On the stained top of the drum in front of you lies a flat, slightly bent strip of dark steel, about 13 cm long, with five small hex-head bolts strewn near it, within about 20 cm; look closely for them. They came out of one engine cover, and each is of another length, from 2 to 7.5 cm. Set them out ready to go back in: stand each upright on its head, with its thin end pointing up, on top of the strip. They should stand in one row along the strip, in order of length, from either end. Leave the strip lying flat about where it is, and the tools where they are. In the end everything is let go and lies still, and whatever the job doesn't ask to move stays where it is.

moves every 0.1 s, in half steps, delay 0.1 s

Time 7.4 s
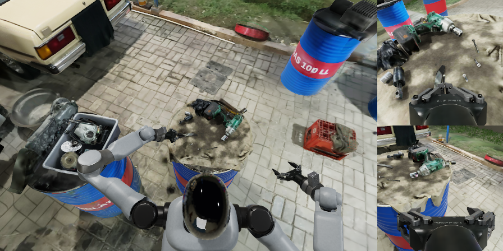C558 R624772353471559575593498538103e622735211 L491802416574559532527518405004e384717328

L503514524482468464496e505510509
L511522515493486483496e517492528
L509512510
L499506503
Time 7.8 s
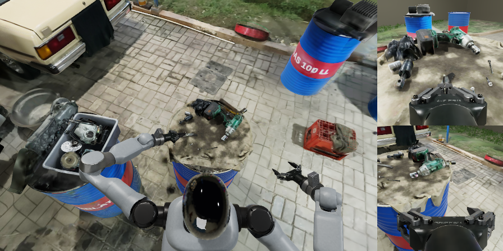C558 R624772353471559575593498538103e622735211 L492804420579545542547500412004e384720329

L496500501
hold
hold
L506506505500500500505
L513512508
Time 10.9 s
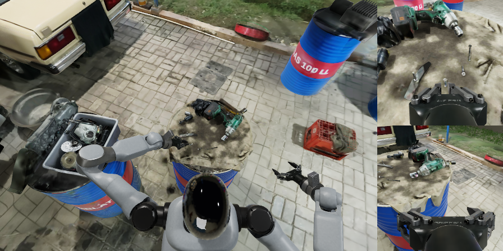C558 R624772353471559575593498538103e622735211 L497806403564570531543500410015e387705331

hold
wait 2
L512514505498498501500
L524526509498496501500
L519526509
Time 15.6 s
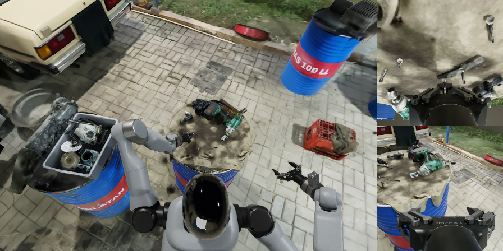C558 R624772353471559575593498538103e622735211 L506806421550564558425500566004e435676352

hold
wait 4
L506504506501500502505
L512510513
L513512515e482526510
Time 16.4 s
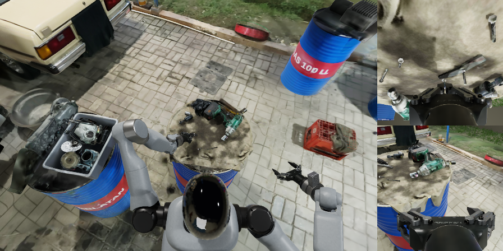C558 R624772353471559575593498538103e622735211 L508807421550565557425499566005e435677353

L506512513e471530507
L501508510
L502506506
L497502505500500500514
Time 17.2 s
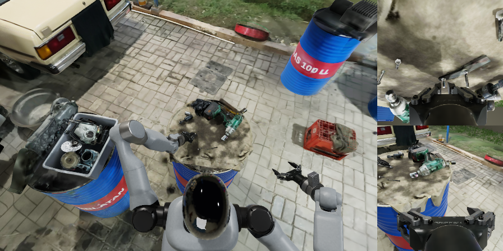C558 R624772353471559575593498538103e622735211 L509809422550565557425499566015e431682354

hold
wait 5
L491488492
L481476481
L463454463501516504500
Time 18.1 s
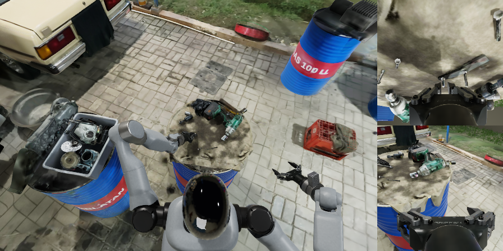C558 R624772353471559575593498538103e622735211 L507808422550565558425499566015e429680352

L448440449500532508500
L441450464499558517518
L447468473500580525518
L434478498505586528513
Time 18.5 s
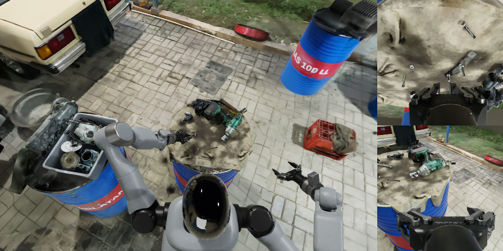C558 R624772353471559575593498538103e622735211 L500799411561570537452495588024e423671344

L434482504506588525500e512508513
L434492504506588525500e518528530
L438496503504588526500
L444498501504588526500
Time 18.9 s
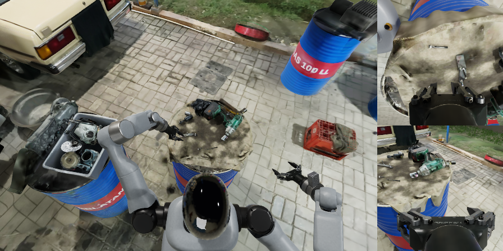C558 R624772353471559575593498538103e622735211 L487797407558581496518491598032e425673346

L444502503506588525500e532552542
L451524503505578523500e521560541
L461540502503568518500
L479546498501538510500
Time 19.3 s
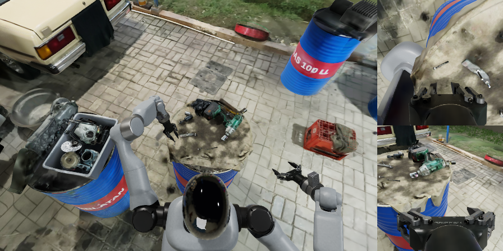C558 R624772353471559575593498538103e622735211 L475801405531590470573498569032e431683354

L500538506502508499500
L499520504e478528503
L502506499e479520500
L504498499
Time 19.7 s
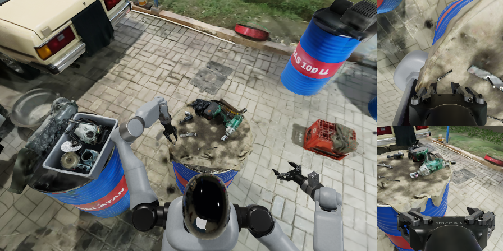C558 R624772353471559575593498538103e622735211 L474807405526591468579499561032e428692357

hold
hold
hold
L499510503
L495522506
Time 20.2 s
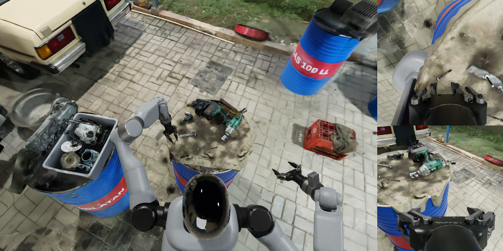C558 R624772353471559575593498538103e622735211 L474808405526591468579499561032e427693357

L495526506
L497522505e483536505
L499516504e478536503
L503510501
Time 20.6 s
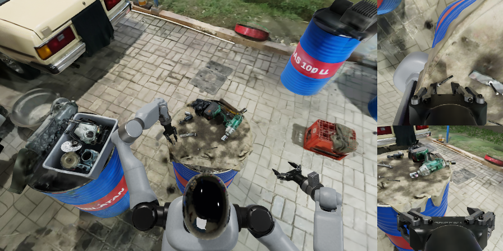C558 R624772353471559575593498538103e622735211 L473812406525591467580500561032e426697358

L503504503
hold
hold
hold
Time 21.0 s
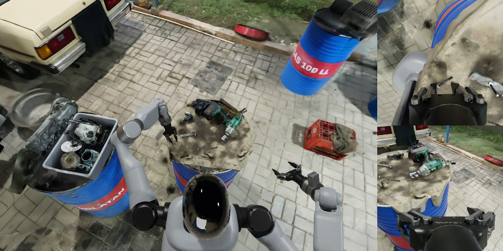C558 R624772353471559575593498538103e622735211 L473813406526591467579499561032e425699358

hold
L500506500498500501481
L499508498498500501481
L497508497498500501472
L492508494498500501482e482518497
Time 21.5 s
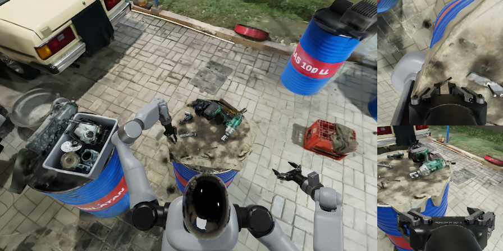C558 R624772353471559575593498538103e622735211 L474813407526591468579499561009e425700358

L492506494498500501491e480518496
L494504495
L494500495
L494498495
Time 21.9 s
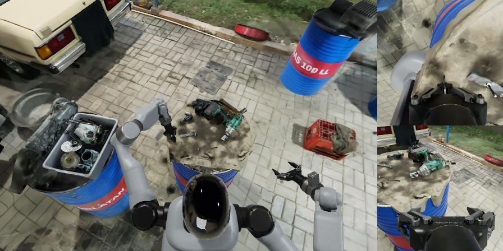C558 R624772353471559575593498538103e622735211 L474813407527591467579499561005e423702358

L494498495
L495498497e488506495
L497498497e489506497
hold
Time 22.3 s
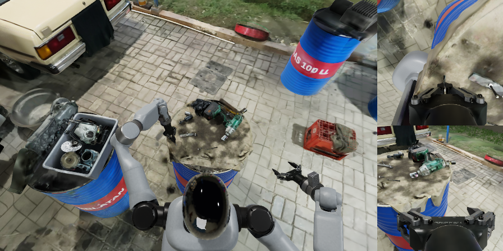C558 R624772353471559575593498538103e622735211 L473813406526591467579500561005e423702358

hold
hold
hold
hold
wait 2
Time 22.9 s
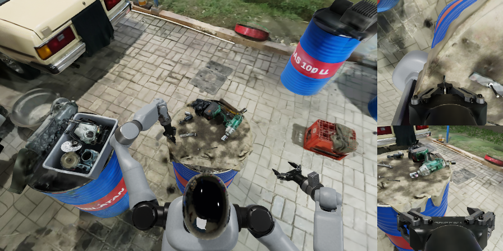C558 R624772353471559575593498538103e622735211 L473813406526591467579500561005e422702358

hold
L501484502501498497496
L501468502501494496496
L506462506500468473496
L511468507500444452496
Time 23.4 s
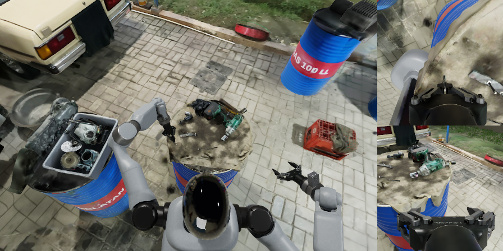C558 R624772353471559575593498538103e622735211 L474809406532589468575496565005e417702355

L494480502496428447496
L510482497493428445496e371548402
L515484493488426447496e388554399
L512486492482424449496
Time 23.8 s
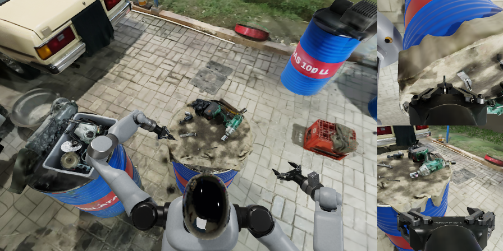C558 R624772353471559575593498538103e622735211 L474805409573568495527478594005e393708338

L512486492477426455496
L515486493474426456496
L517486493468426458496
L516488491462428460496
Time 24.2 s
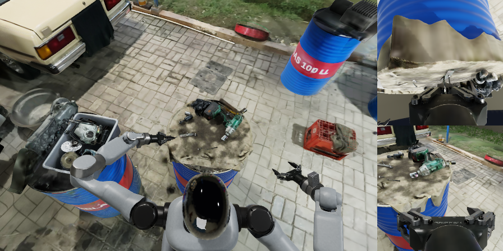C558 R624772353471559575593498538103e622735211 L474802411583544533466495594005e379715319

L520486491458432459496
L520486491453436456496
L519488494448440455496
L520490498448442454496e501494502
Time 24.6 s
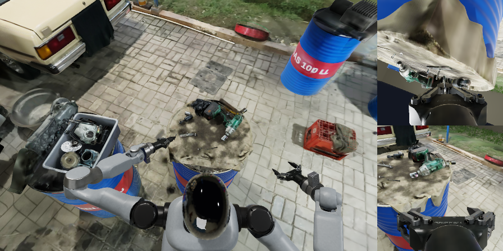C558 R624772353471559575593498538103e622735211 L475800412570536561429538559005e374719309

L521488500447446452496e504490513
L521492500445450452496
L518490505444452448496
L521488506445454446496
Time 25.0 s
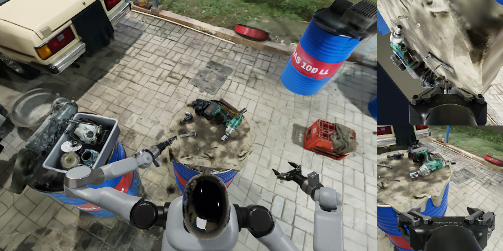C558 R624772353471559575593498538103e622735211 L478798413555542572440580499005e374718311

L517494507445454446496
L517494507445456444496
L515496508444460442496e508490518
L512498511444460442496e508488518
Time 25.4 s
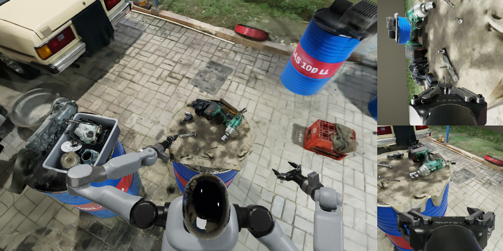C558 R624772353471559575593498538103e622735211 L481798413551551569486585449005e376719313

L507498517444462442496
L508498518445466440496
L505504517446468435496
L503508518447470433496
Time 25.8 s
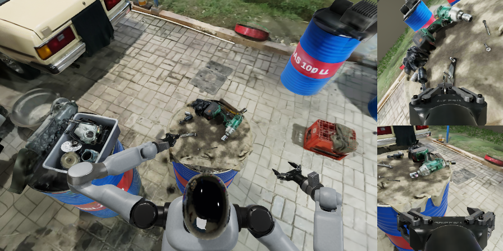C558 R624772353471559575593498538103e622735211 L484797415557554562530557423004e376719315

L502516518454474433496e507500515
L500518521458476432496e512500526
L502530518471486455496
L503532522486492477496
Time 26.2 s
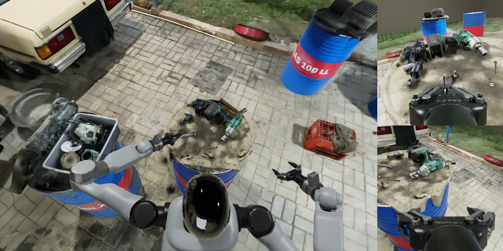C558 R624772353471559575593498538103e622735211 L486799418571541557559507420004e378720318

L506520511493496492496
L499508504e506490513
L499500504e505488509
hold
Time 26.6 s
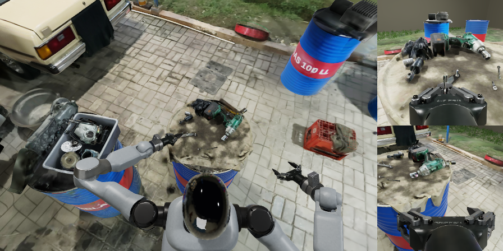C558 R624772353471559575593498538103e622735211 L487802419573539556562499421004e380721322

hold
L497500503
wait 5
L508504506500500500505
L514508512
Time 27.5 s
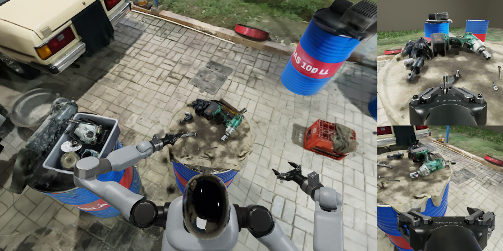C558 R624772353471559575593498538103e622735211 L487803420572539557562500421004e380720323

L512512511
L507514508e517484528
L502510506e517478526
L501506502
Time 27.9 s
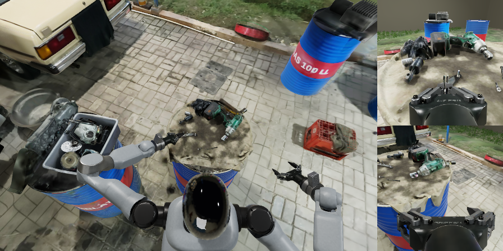C558 R624772353471559575593498538103e622735211 L490805421573539556561499421005e383719327

L496504501503500501514
L500502500502500499512
L499504498500500500509e507488508
L499504498e507488508
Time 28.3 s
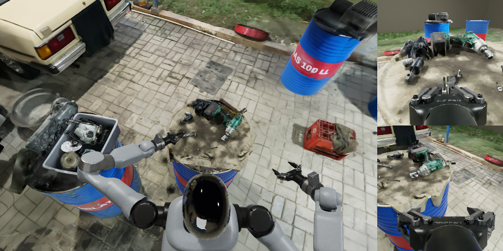C558 R624772353471559575593498538103e622735211 L489805422573539557562500421014e384718328

hold
hold
hold
hold
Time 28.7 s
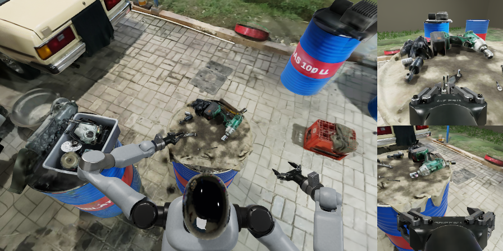C558 R624772353471559575593498538103e622735211 L489805422573539557562500421015e384717329

hold
hold
L491492490
L479486481
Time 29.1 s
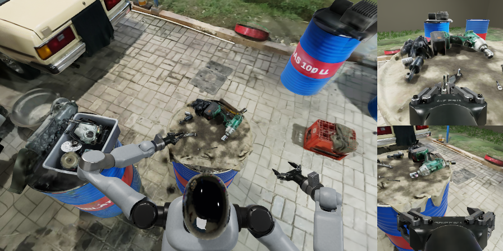C558 R624772353471559575593498538103e622735211 L489805422572539557562500421015e383716327

L494478456499502503500
L517472434497506503500
L573478433493520511500
L608490445490530520500
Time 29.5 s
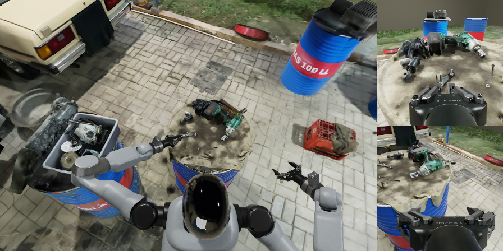C558 R624772353471559575593498538103e622735211 L489802413573542554560501420015e381714324

L632486452489534524500
L624490455489532524500
L624490453489534524500
L620492456489534524500
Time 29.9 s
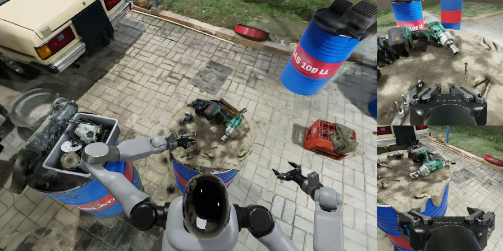C558 R624772353471559575593498538103e622735211 L517801401573562529537501407015e395706339

L604504469491526519500
L589522476494520514500
L548536487496510508500
L517536495
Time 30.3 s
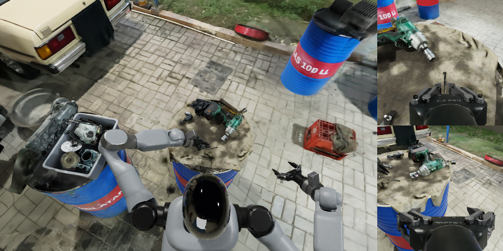C558 R624772353471559575593498538103e622735211 L535804395570570515522500402015e410702351

L497524503
L500510500
hold
hold
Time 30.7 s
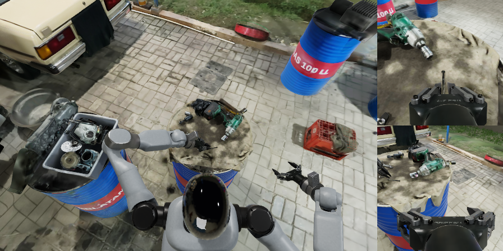C558 R624772353471559575593498538103e622735211 L535807396569570516522499403015e413703353

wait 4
L511510503
L523522505
L520526504500502500500
L512522505
L503516503
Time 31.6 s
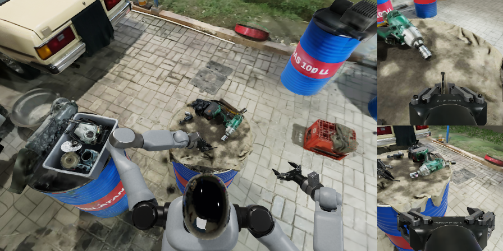C558 R624772353471559575593498538103e622735211 L538811396570570515522500402015e416706356

L500512500
L499506503
L498504501
hold
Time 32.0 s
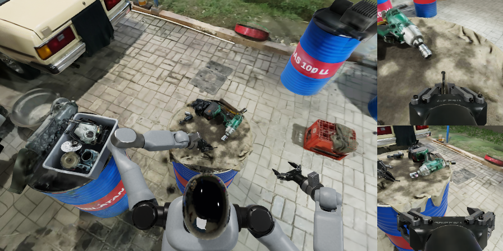C558 R624772353471559575593498538103e622735211 L539812396570570515521500402015e417707356

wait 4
L500504500
L500506500
L498506501500500500484
L497506499501500502484
L498506501501500502491
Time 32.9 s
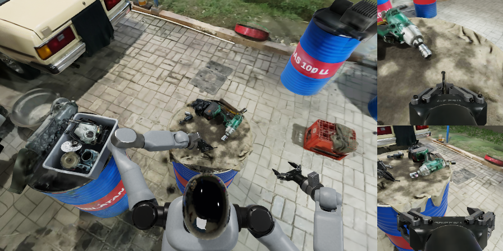C558 R624772353471559575593498538103e622735211 L539813396570570515521500402005e417707356

L498504501499500503495
L492486500501502502495
L486466502501502502495
L464458511528518510495
